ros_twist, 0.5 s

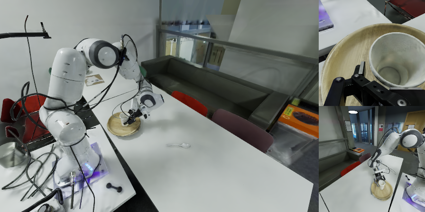R 311 164 83, -74 42 -53, 50 87 0, 87. Camera 98 -564 771, 47 63 -61, 81 -59 2

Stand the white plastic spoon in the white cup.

twist: {linear: {x: 0.003, y: -0.002, z: 0.003}, angular: {x: 0.00, y: 0.00, z: 0.00}}
gripper: {position: 0.087}
